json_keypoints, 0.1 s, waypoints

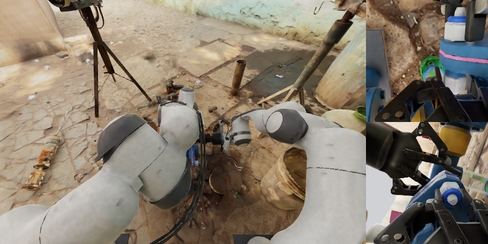R 548 -78 168, -5 100 3, 26 4 -96, 32. L 552 -14 164, -20 4 -98, -98 -3 20, 35. Camera 60 -12 919, 64 1 -76, 1 -100 -1
{"right": {"points": [553.3, -198.0, 164.1, 541.0, -79.3, 192.8, 554.6, -77.1, 143.2]}, "left": {"points": [576.0, -18.5, 281.1, 524.7, -15.0, 169.2, 578.8, -13.3, 158.1]}}

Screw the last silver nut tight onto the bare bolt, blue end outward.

{"right": {"points": [553.4, -199.5, 164.7, 539.5, -80.7, 200.0, 557.9, -78.5, 134.9]}, "left": {"points": [584.1, -15.9, 334.2, 532.1, -11.1, 222.7, 586.6, -9.4, 211.2]}}
